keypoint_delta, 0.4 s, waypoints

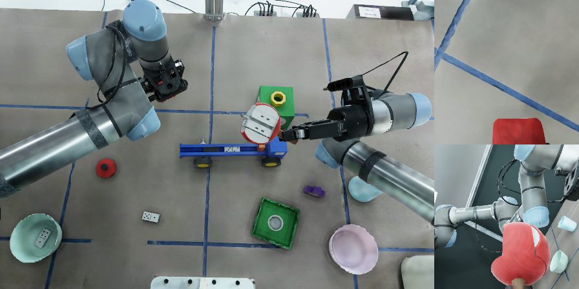R 148 533 218, -97 -9 -24, -18 90 40, 16. L -151 726 447, -5 99 13, -88 1 -48, 52. Camera 807, 1 94 35, 100 -1 0

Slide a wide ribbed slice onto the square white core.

R500500500497514506503486494 L497396501535499520464500481
